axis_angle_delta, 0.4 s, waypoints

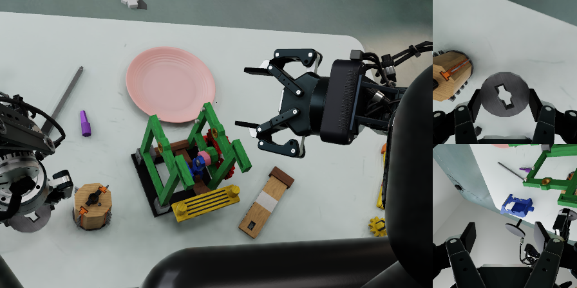R 339 -41 325, 50 59 -63, -84 18 -51, 72. L 272 259 81, 6 -3 -100, -30 95 -5, 67. Camera 3 203 857, 42 -30 -85, -15 -95 27

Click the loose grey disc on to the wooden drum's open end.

right position: 0.0 0.0 -0.1; rotation: -0.03 0.96 0.29 0.4; gripper: 7.2
left position: -0.6 -1.7 1.6; rotation: 0.04 0.00 -1.00 18.3; gripper: 5.1
